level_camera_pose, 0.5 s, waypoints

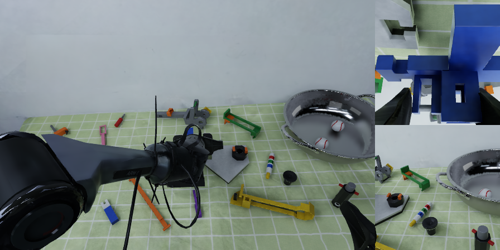R 282 367 169, -15 21 97, 99 8 13, 100. L -14 479 416, 2 64 77, -100 3 0, 47. Camera 547, -5 70 71, 100 7 0
R571592292485521597599508513100 L497620354502564577400503500047

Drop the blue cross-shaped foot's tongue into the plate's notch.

L497620354503564577400503501002
